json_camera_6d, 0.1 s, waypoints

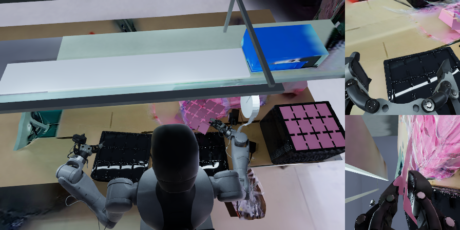R 277 35 1386, -68 -56 47, 13 54 83, 8. L -461 137 1156, 29 -69 67, 95 26 -15, 121. Camera 1408, -2 -47 -88
{"right": {"position": [0.277, 0.035, 1.386], "rotation": [0.718, -0.630, 0.295, 0.134, 0.542, 0.830], "gripper": 0.008}, "left": {"position": [-0.461, 0.137, 1.156], "rotation": [0.073, -0.680, -0.730, 0.954, 0.261, -0.148], "gripper": 0.121}}

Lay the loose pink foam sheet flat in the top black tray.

{"right": {"position": [0.278, 0.035, 1.387], "rotation": [0.720, -0.629, 0.295, 0.131, 0.540, 0.831], "gripper": 0.000}, "left": {"position": [-0.461, 0.137, 1.156], "rotation": [0.073, -0.680, -0.730, 0.954, 0.261, -0.148], "gripper": 0.121}}
